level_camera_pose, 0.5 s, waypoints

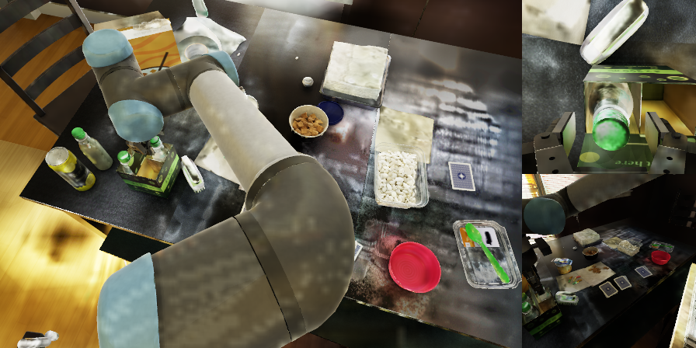R -262 693 445, 0 100 0, -25 0 -97, 53. Camera 855, 0 89 45, 100 0 0
R434673361500600500475500403053

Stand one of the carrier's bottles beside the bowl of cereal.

R435673361500600500475500403000
